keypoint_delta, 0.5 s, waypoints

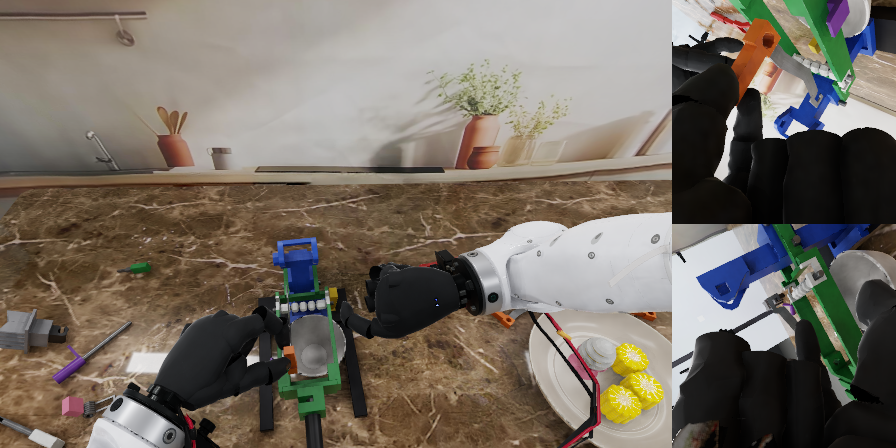R 42 486 300, -47 87 16, 88 43 21, 40, tips -4 -122 203, 10 -171 195, -25 -133 94, -8 -135 88, 8 -125 80. L -58 446 210, 95 28 14, -14 0 99, 7, tips 2 142 194, 7 151 183, -23 131 94, -13 128 84, 4 124 76. Camera 625, 0 73 69, 100 0 0

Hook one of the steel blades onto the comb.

R500500500496498499503502501t500500500i500500500l500500500 L501515500503495493501495507t500500500i500500500
